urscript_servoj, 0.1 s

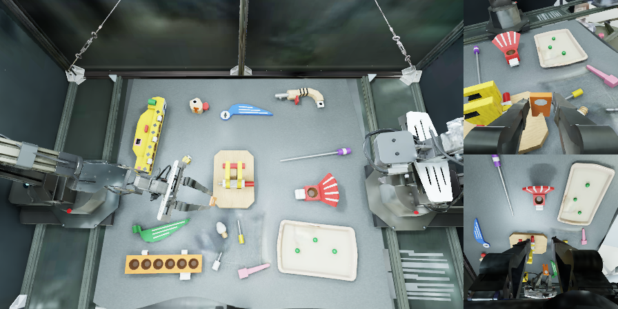R joints -1 -37 18 0 92 -2, -5 -262 315, 1 29 -96, -100 -4 -2, 25. L joints -1 -11 64 -161 28 -3, -36 94 135, -17 -89 -42, -96 24 -14, 23. Camera -146 29 828, 32 1 -95, 1 -100 0
servoj([-0.0104, -0.6529, 0.3097, 0.0053, 1.6132, -0.0277]) # right
rq_move(151) # right
servoj([-0.0092, -0.1982, 1.1253, -2.8150, 0.4879, -0.0591]) # left
rq_move(158) # left

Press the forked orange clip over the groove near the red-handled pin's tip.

rq_move(149) # right
servoj([0.0620, -0.1448, 1.1289, -2.8702, 0.4916, -0.1170]) # left
rq_move(255) # left
